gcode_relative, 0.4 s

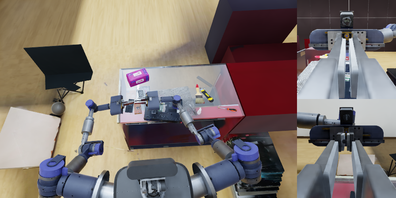R 585 64 180, 0 100 0, 100 0 0, 13. L 585 95 181, -1 -98 21, -100 1 0, 3. Camera -119 6 1342, 53 -2 -85, -8 -100 -2

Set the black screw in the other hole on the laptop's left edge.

T1 G91 G1 X0.8 Y0.4 Z0.2 A0.3 B0.0 C0.1 S4.9
T2 G91 G1 X0.6 Y-0.4 Z-1.9 A0.2 B0.0 C0.2 S1.0
